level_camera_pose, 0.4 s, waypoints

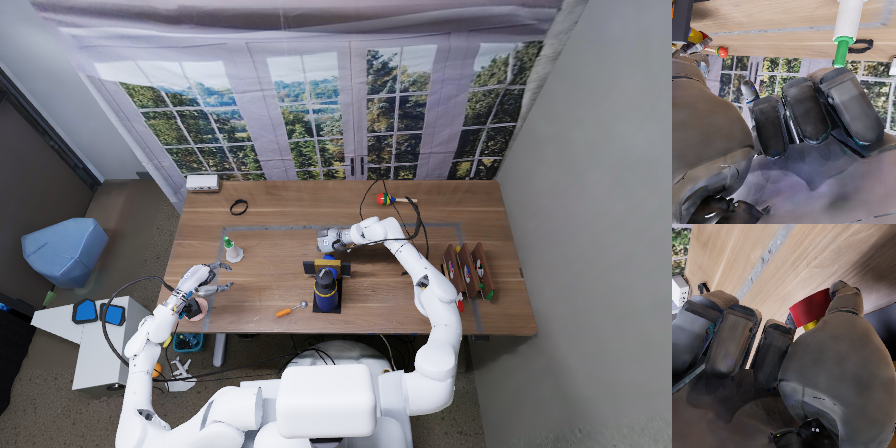R -50 1344 739, 4 82 56, 100 0 -6, 41, tips -48 -143 227, -46 -198 228, -17 -149 123, 4 -150 118, 19 -160 112. L -396 1222 545, 65 71 27, -20 -19 96, 37, tips -71 136 224, -70 183 225, -35 144 125, -13 145 122, 3 153 113. Camera 1442, -2 85 53, 100 2 0
R488836435504582556600500494041t500500500i500500500m500500500r500500500l500500500 L401805386565571527480481596037t500500500i500500500m500500500r500500500l500500500

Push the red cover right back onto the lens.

R487836434503583556600500495000 L401806386565571527481481596040t500501500i500499500
